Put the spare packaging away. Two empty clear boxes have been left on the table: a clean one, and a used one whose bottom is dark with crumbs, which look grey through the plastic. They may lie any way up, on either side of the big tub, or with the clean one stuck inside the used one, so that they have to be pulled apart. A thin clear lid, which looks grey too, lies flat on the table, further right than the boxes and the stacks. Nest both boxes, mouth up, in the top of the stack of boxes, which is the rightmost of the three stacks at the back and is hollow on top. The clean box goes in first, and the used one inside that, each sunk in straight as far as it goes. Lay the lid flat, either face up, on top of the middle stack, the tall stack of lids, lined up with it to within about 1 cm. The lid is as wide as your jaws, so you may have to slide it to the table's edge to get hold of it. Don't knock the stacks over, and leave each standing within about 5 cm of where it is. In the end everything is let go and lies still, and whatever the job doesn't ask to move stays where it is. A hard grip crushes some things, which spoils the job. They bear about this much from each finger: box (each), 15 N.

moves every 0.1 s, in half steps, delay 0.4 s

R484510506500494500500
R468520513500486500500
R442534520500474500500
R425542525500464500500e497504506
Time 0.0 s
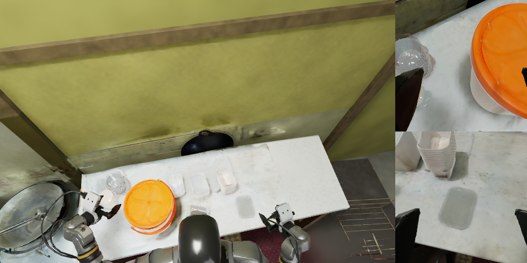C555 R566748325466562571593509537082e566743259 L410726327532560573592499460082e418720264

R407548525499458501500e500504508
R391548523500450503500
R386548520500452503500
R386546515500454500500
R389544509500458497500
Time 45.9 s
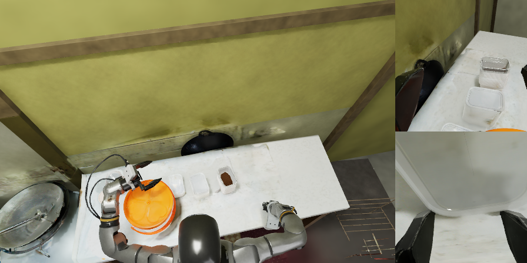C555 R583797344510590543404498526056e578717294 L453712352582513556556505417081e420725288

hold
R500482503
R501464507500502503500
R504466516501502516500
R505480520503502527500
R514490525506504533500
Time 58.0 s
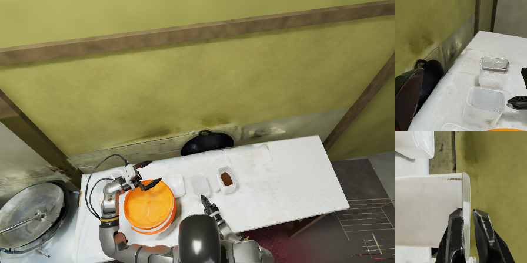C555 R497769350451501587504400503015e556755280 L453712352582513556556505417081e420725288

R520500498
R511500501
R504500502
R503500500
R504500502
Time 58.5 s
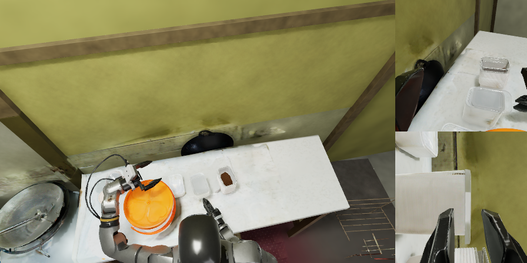C555 R500770345451501587504400503023e559753277 L453712352582513556556505417081e420725288

R504500502
R503500500
hold
hold
hold
hold
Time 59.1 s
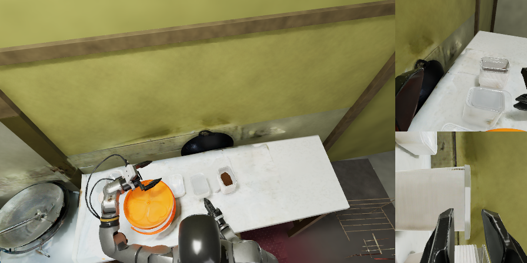C555 R500770345451500587505400503023e559753276 L453712352582513556556505417081e420725288

R500500500500500500482
R500500500500500500482
R500500500500500500491
hold
hold
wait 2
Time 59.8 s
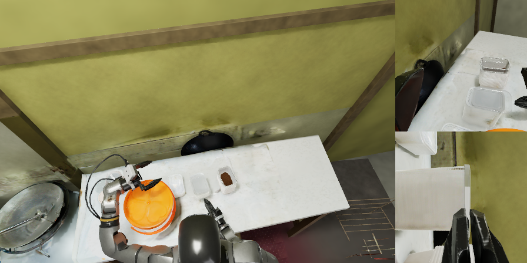C555 R501770345451500587505400503002e559753277 L453712352582513556556505417081e420725288

R497500508
R493500520
R492502527
R490502528
R493502522
R493498520
R495498515
R494496514
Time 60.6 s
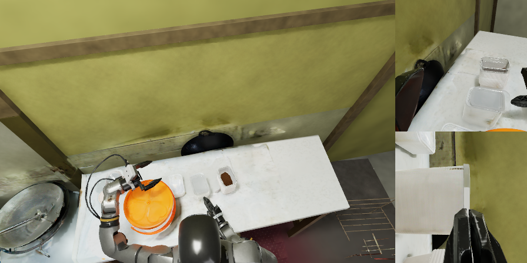C555 R500770348451500587505400503001e558753279 L453712352582513556556505417081e420725288

R497498508
R497498506
R502496490
R507494478
R505492482
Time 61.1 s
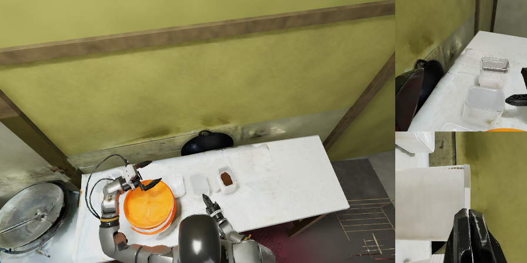C555 R499770351451501587504400503001e557754281 L453712352582513556556505417081e420725288

R500492492
R496494498
R497496500
R497496500
R497498500
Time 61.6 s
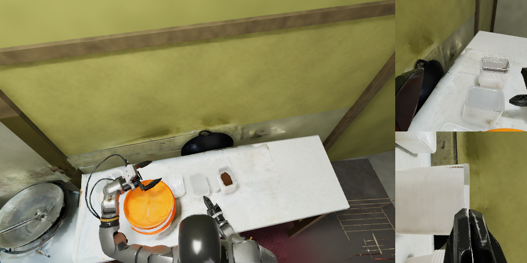C555 R500770349452502588505400505001e558753279 L453712352582513556556505417081e420725288

hold
hold
hold
hold
R506484489500500500540
R514468477500500500540
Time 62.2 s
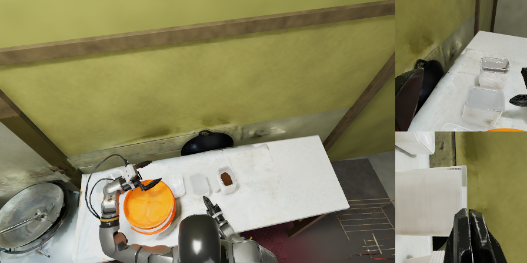C555 R499769349451501587505400504001e559753279 L453712352582513556556505417081e420725288

R518440470500500500540
R515420472501500501540
R512418481503502503536
R511430485501502501520
R506458492500502500506
R504480496
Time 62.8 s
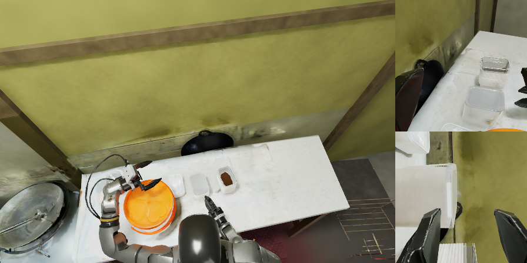C555 R502763345451502587504400504053e562751276 L453712352582513556556505417081e420725288

R503496500
hold
hold
hold
hold
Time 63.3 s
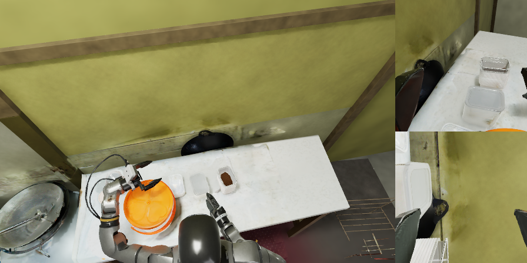C555 R503753342451500587505400503081e565748274 L453712352582513556556505417081e420725288

hold
hold
hold
hold
hold
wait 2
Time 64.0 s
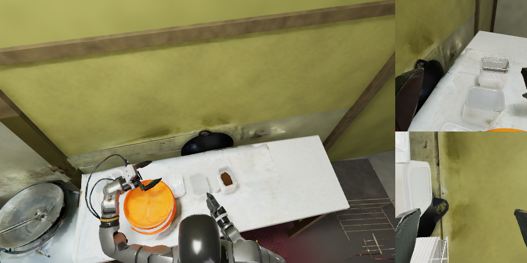C555 R503753342452501588505400503081e565748274 L453712352582513556556505417081e420725288

hold
hold
hold
hold
hold
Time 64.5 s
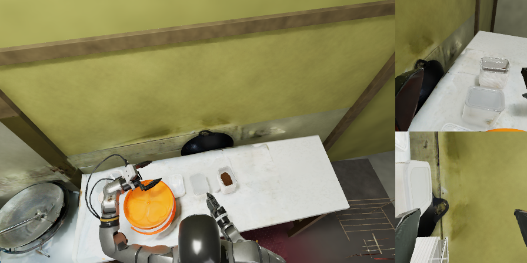C555 R503753342452501588505400503081e565748274 L453712352582513556556505417081e420725288

done
